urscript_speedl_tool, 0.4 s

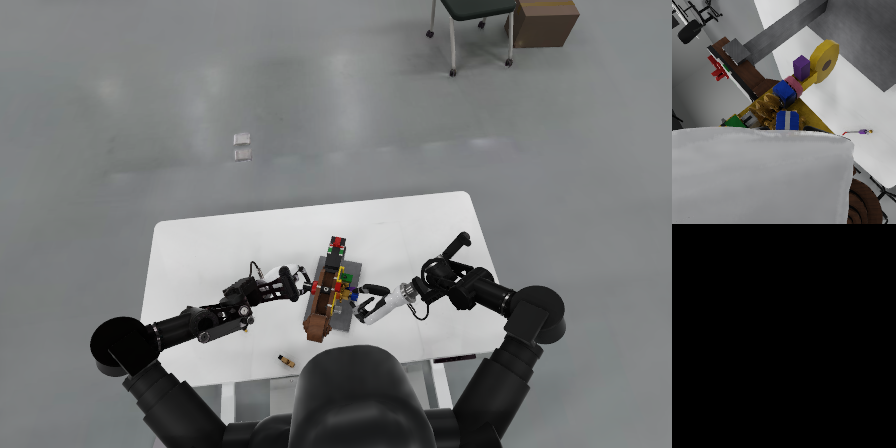R 27 1009 348, -67 39 63, -16 75 -64, 30, tips -58 132 184, -66 180 196, -55 135 143, -77 133 138, -98 136 136. L -102 1014 380, 63 76 -17, 21 5 98, 19, tips 24 137 190, 30 175 202, 30 137 150, 52 135 148, 72 138 148. Camera 1229, -2 87 50, 100 2 0

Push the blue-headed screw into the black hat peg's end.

speedl(in_tool([-0.005, -0.002, -0.001, 0.01, -0.01, -0.01]), a=5) # right
rq_move(153) # right
set_thumb([0.000, 0.000, 0.000]) # right
set_index([-0.001, 0.002, 0.000]) # right
set_middle([0.000, 0.000, 0.000]) # right
set_ring([0.000, 0.000, 0.000]) # right
set_little([0.000, 0.000, 0.000]) # right
speedl(in_tool([0.000, 0.000, 0.000, 0.00, 0.00, 0.00]), a=5) # left
rq_move(255) # left
set_thumb([0.000, 0.000, 0.000]) # left
set_index([0.000, 0.000, 0.000]) # left
set_middle([0.000, 0.000, 0.000]) # left
set_ring([0.000, 0.000, 0.000]) # left
set_little([0.000, 0.000, 0.000]) # left
